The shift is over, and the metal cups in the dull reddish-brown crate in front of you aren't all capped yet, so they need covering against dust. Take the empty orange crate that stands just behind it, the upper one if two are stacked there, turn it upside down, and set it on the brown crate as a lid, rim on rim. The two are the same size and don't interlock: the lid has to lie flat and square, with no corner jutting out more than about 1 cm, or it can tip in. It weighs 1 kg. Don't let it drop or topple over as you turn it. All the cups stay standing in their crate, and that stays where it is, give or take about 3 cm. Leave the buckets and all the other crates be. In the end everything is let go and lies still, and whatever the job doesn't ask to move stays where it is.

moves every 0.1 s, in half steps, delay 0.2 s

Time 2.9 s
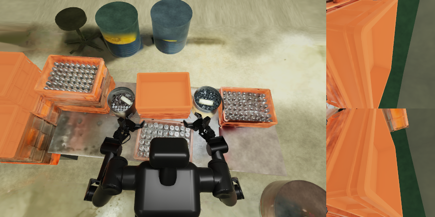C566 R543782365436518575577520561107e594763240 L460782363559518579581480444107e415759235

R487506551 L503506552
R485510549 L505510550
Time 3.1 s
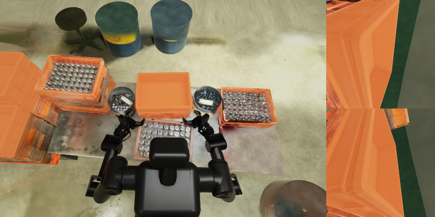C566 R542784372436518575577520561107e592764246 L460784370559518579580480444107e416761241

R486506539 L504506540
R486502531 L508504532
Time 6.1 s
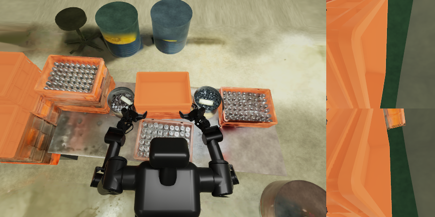C566 R536776380432510573573513567107e592765256 L464776379562511578578487439107e417763251

R485400479526476505500 L515402481528524497500
R487400479528476505500 L515400481528524497500
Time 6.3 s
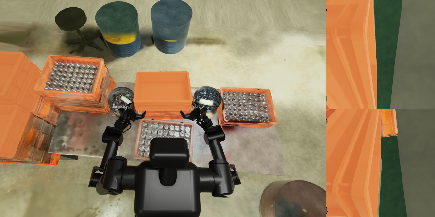C566 R536767379427504568568508572107e595764257 L463767378567504574574492433107e415762251

R485402485526482503500 L515402485528520499500
R483402491526490503500 L517402489528516501500
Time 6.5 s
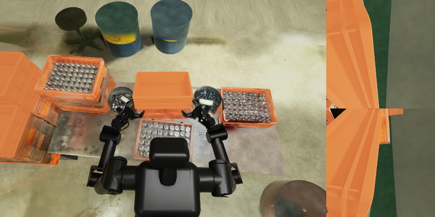C566 R537758378423497563563502577107e597763259 L463758376572497569569497428107e413761253

R482400493524492503500 L518402493522510501500
R482400493520494501500 L518400495518508499500
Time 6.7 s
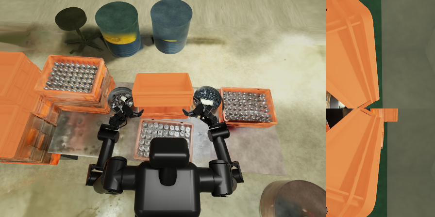C566 R537752378422493562562497578107e598762260 L463752376574493567567503426107e412761254

R482420493512494501500 L518420493512506499500
R481440489506494502500 L518440491506506500500
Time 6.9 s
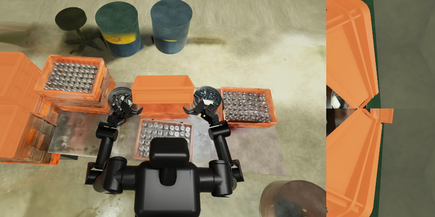C566 R537743378421489561562491578107e598762262 L463743377575489565566508425107e411760256

R481458489502494502500 L519458489504506500500
R481460487502494502500 L519460489504506500500
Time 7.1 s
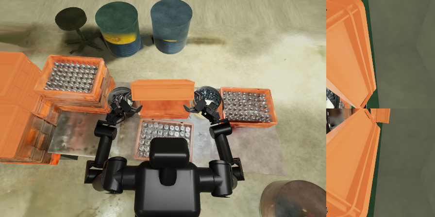C566 R537737379421487561562489578107e599761263 L463736377575488565566510425107e409759257

R483464487502494502500 L519464489502506498500
R483462487504492502500 L519462487504506498500
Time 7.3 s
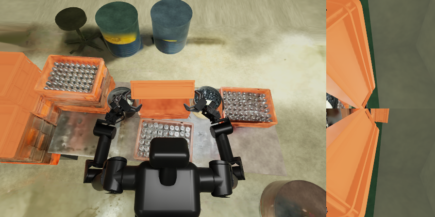C566 R537733379422488561562490578107e600761264 L463733377575488565566510426107e408758258

R483450483504492502500 L519450483504506500500
R483436479502494502500 L519436479504508500500
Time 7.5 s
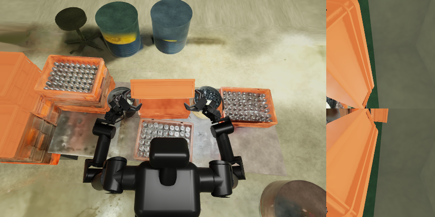C566 R537731379421488561562489578107e601760265 L463731377575488565566510426107e408758259

R483436453504494502500 L520436455504508498500
R486444429504494502500 L520446433502506498500
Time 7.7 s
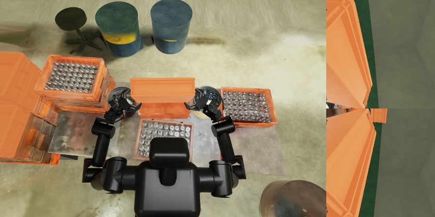C566 R537728379421488561562490578107e602759266 L463727377575488565566510426107e407757259

R487466435500494502500 L523468437500506500500
R488482431500490500500 L521482435500514502500
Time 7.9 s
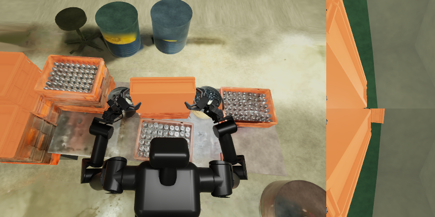C566 R537721373422487561562489578107e604758263 L463720372575487565566509426107e405756256

R490488418500484500500 L518488425500522500500
R489490414500484500500 L518490423500522500500
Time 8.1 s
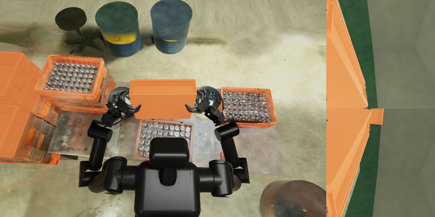C566 R538719368421488560562490578107e606758259 L463719367576488563564509424107e403755252

R489494414500490500500e503496434 L518492427500518500500
R487494411500494500500 L518494427502516500500
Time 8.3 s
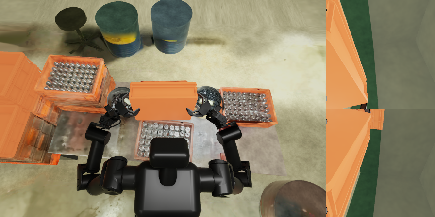C566 R538719361419489558559490580107e607757253 L463719361580489559560509420107e402754248

R487496415 L518494431502516500500
R487496415498498502500 L518494431500516498500
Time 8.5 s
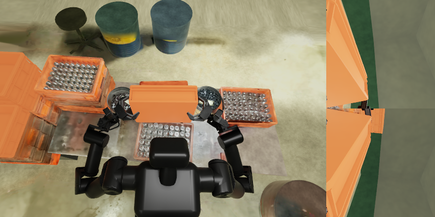C566 R538719354419489558559489580107e608756246 L463719355582489556557510418107e402752244

R487496411 L520494429500514498500
R485496415498498502500 L520494431500512498500
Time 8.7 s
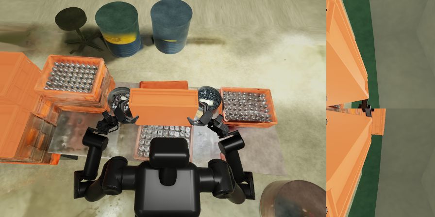C566 R539719347420490559560490580107e607755238 L464719350584490553554509416107e402751239

R486498417498500502500 L520496429498512498500
R487496413500500502500 L520496427500514498500
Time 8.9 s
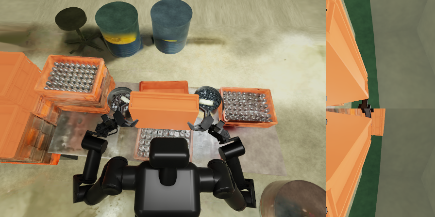C566 R539720340421491560561491579107e605753229 L464720344585490552553509416107e403750234

R488498417498498502500 L520496431500512498500
R486498427 L521496435500510498500
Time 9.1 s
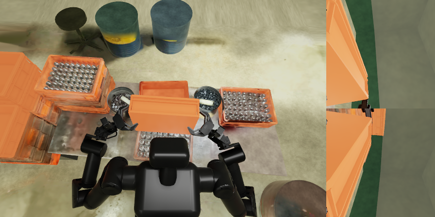C566 R539720333422490562563491577107e602749219 L464720338586491550551508414107e404749229

R487498437500496502500e486444429 L519496439500510498500
R487496445e493444440 L519496447500510498500
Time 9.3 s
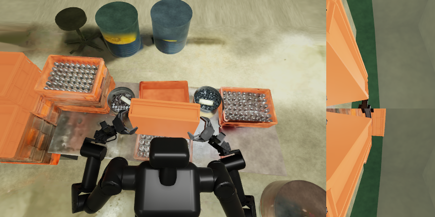C566 R539721327423491563564492577107e599745210 L464721334587491549550507414107e406748224

R487496453498496502500 L520494455502508498500
R486494465 L520490465502508500500
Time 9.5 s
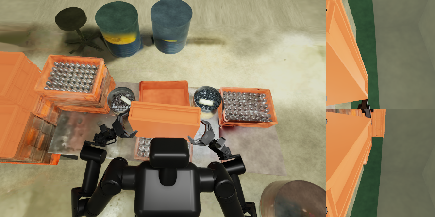C566 R540721322424491564564492576107e597740204 L464721330587491548549506413107e407746220

R486490471500494502500 L518490467502508500500
R487488473502494502500e507470484 L518492467502508498500
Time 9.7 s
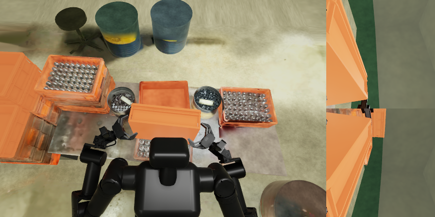C566 R540722320424492564565493576107e596737200 L465722328587492548549506413107e409746217

R487488473502494502500e511466483 L518492467502506498500
R487492473502494500500 L518492469502506498500e501482480
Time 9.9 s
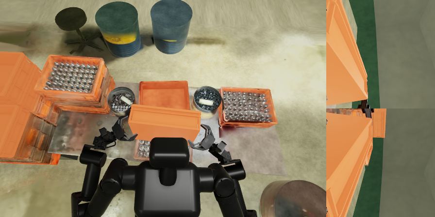C566 R540722318424491564565493576107e596734198 L465722326587492548549506413107e409745215

R487492473502494500500 L520490469502508498500e497482482
R487490473502494502500 L520492469500508500500
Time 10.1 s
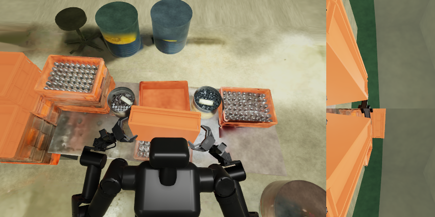C566 R540723316424492564565493576107e596731197 L465722324587491549549506413107e410744213

R487488479502494502500e512474491 L519488473502508500500
R487486485502494502500e518482499 L517486479504508498500
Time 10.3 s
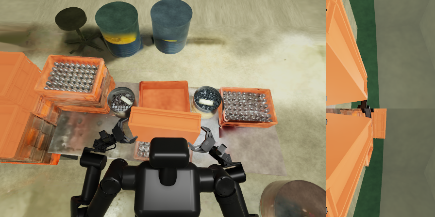C566 R540723315424492565565494576107e596729195 L465723323587492549549505413107e410742212

R485488487502492502500 L517486483504508498500
R487488489502494500500 L519488483502508498500
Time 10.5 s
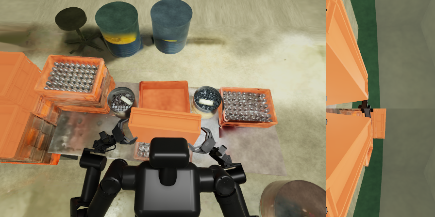C566 R540723314424492565565494576107e596728195 L465723323587492549549505413107e410742211

R485488489502494500500 L519488485502508498500
R485488489504494502500 L517488485502508498500
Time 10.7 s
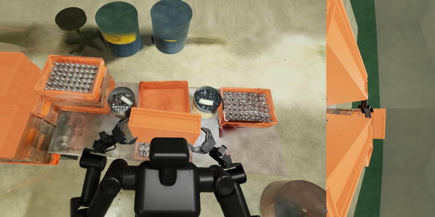C566 R540723314424492564565494576107e597727195 L465723322587492548549505413107e410742211

R485486489504494502500 L517488485504508498500
R485486489502494502500 L517488485504508498500
